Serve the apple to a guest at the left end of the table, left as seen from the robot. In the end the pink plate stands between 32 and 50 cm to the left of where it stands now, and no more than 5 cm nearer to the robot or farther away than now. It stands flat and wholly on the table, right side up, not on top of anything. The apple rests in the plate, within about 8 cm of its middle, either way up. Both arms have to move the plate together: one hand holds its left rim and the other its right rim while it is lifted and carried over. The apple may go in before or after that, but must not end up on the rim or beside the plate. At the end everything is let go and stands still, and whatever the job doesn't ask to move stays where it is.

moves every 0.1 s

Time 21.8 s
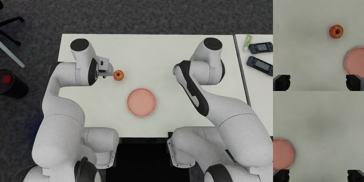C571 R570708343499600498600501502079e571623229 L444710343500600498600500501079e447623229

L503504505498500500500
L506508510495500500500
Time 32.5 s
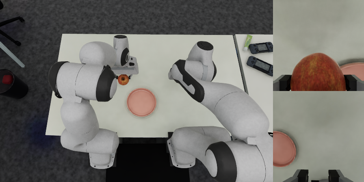C571 R566724340492598481600507498027e572618244 L478758360501588453600499500070e455628303

R493524500494501505500 L524490467
R492525500493501505500 L525491466
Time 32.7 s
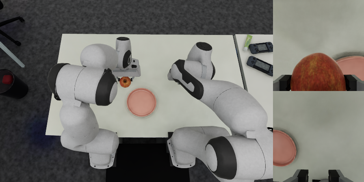C571 R565727340491597478600509497027e572617247 L481757355501588452600499500070e455626300

R491527500492501505500 L528493462
R492522501494500505500 L523495470
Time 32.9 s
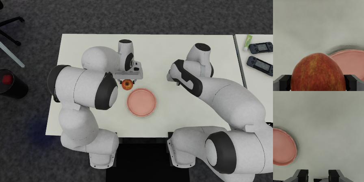C571 R564731339489596474599510497027e572617251 L485756350501588452600499500070e456624297

R493523502494500505500 L524496469
R492524503494501505500 L526497467
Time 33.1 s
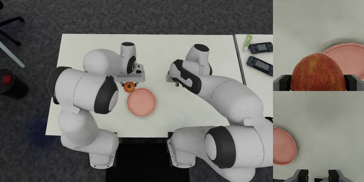C571 R563733338488595472599511496027e572616254 L488756346501588452600499500070e457623294

R492527503493501505500 L529498463
R493522503494501504500 L524498471
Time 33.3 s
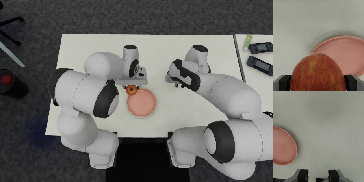C571 R563736338486594469599513495027e572616258 L492756341501588452600499500070e458622292

R493524503493501504500 L525500469
R492525503493501505500 L526502468
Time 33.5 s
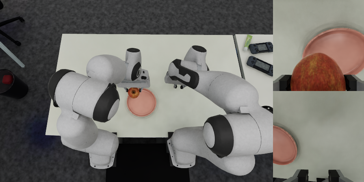C571 R562739338485593466599514494027e572616262 L495756337501588452600499500070e458622289

R492526503493501505500 L528504466
R493523503495500504500 L523503471
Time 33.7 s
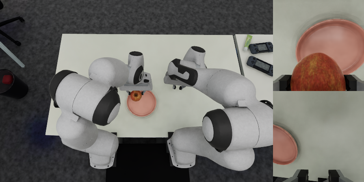C571 R561742337484591463599515493027e572616266 L499756332501588452600499500070e459621288

R494522504495500504500 L521505475
R494519504495500504500 L518506479
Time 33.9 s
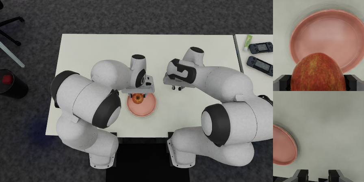C571 R560745337483590461598516493027e571616270 L502757328500588452600500500070e460621287

R494517503496501504500 L516507482
R495515503496501503500 L515507484
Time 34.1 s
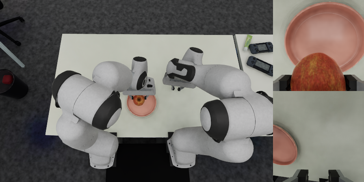C571 R560747337482589459598517492027e571616273 L503758326500588452600500500070e461621286

R496514503497501503500 L514507486
R496512503498500503500 L513506488
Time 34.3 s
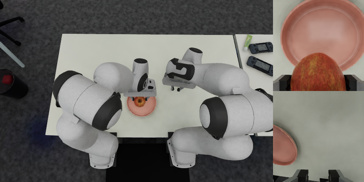C571 R559748337481589458598517492027e571617275 L504759324500588452600500500070e461621286

R497510504498500503500 L511505491
R497509504498500503500 L510507493
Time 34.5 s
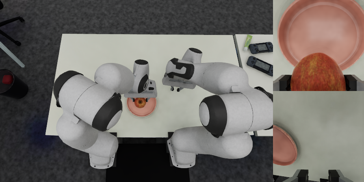C571 R559749337480588457598518492027e571617276 L505759323500588453600500500070e461621286

R497509503497501503500 L510508495
R496509503497501503500 L510510495
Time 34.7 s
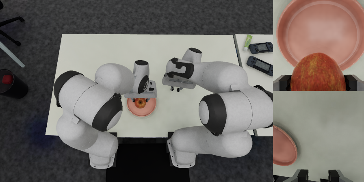C571 R559749337480588456598518491027e571617277 L505760322500588453600500500070e462621286

R496509502496501503500 L510512495
R497507502497500503500 L510510496
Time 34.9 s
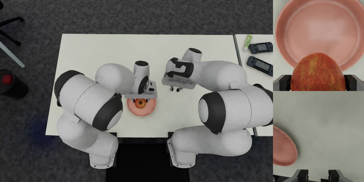C571 R559750337479587455598518490027e571617278 L505760322500588453600500500070e462621286

R497506502497500503500 L509509496
R497504502498500503500 L509507497
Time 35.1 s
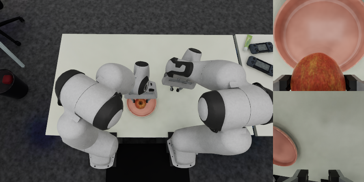C571 R559751337479587455598519490027e571618279 L505761321500588453600500500070e462621287

R497503501 L509505498
R497502501 L509505498
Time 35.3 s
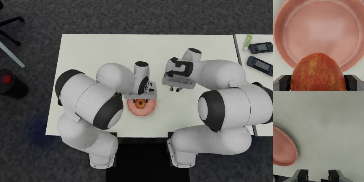C571 R559751337479587455598519490027e571618280 L506761321500588453600500500070e462621287

R498502501 L509505498
R498502501 L508504498
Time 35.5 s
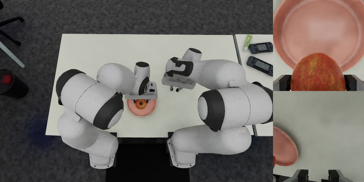C571 R559751337478586455598520490027e571618280 L506762321500588453600500501070e463622287

R499502500 L506503499
L504501501
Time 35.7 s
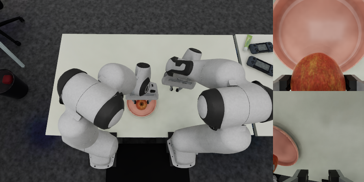C571 R558752337477586454597521490027e571618281 L507762320500588453600501501070e463622288

L503500503
L502499503
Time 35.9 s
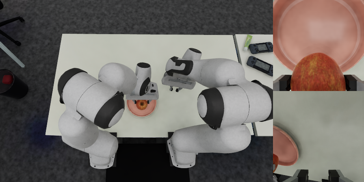C571 R558752337477586454597521490027e571618282 L508762321500588453600501501070e463622288

L501499502
hold
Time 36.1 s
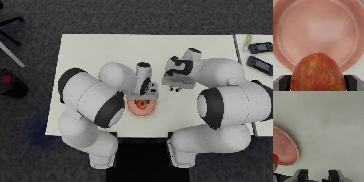C571 R558752337477586454597521490027e571618282 L508762321500588453600501501070e463622288

hold
hold
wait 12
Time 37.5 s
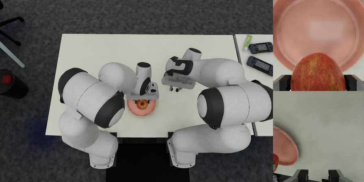C571 R558752337477586454597521490027e571618282 L508762321500588453600501501070e463622289

L499504501
L499508501
L499511501
L499514501
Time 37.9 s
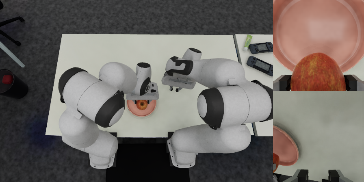C571 R558752338477586454597521490027e571618282 L508763320500588452600501501070e464623289

L500515502
L500513503
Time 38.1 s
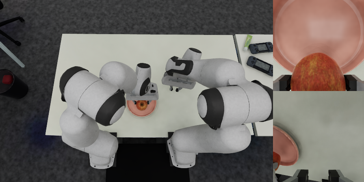C571 R558752338477586454597521490027e571618281 L508765320500588452600501501070e464623290

L500513504
L501514505
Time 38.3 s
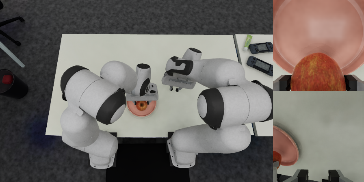C571 R558752338477586454597521490027e571618281 L508766320500587451600501502070e464624291

L501512505
L501510505
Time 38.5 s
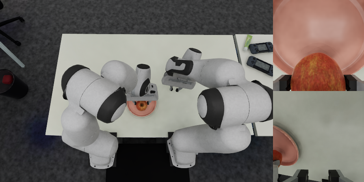C571 R558752337477586454597521490027e571618281 L508767320500587451600501502070e465624292

L501507505
L501506505
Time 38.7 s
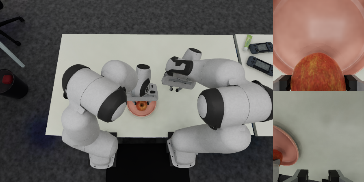C571 R558752337477586454597521490027e571618281 L508767320500587451600501502070e465624293

L501505505
L500504504
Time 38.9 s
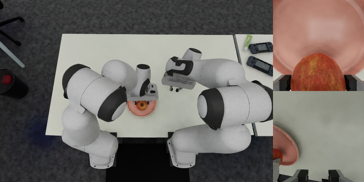C571 R558752337477586454597521490027e571618281 L508768320500588452600501502070e465625293

L500503502501502499514
L499502501500502499508
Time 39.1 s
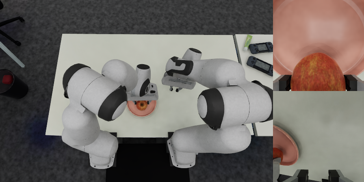C571 R558752337477586454597521490027e571618281 L508768321500588453600501502074e465625294

L499501501500501500507
hold
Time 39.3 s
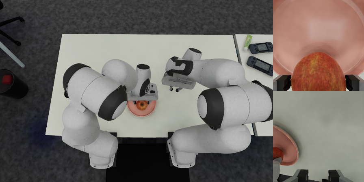C571 R558752337477586454597521490027e571618281 L508768321500588453600500501076e465625294

hold
hold
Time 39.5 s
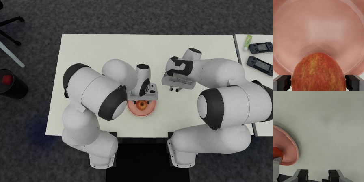C571 R558752337477586454597521490027e571618281 L508768321500588453600500501076e465625294

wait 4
R496501500 L500496501
R493503499 L500491503
R482508496 L496480509
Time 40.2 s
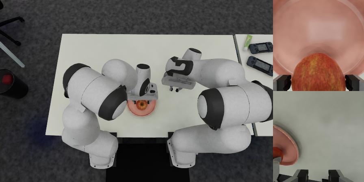C571 R558752337477585454597521490027e571618281 L508768322500588453600500501076e465625294

R472513494 L491470514
R464518492 L477469514500500498500
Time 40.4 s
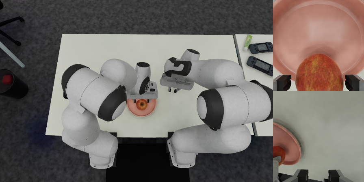C571 R554752336476585453597522490027e570618281 L507766324500588453600500501076e464624293

R462522492 L465472512500499497500
R463526492 L455483507500497494500
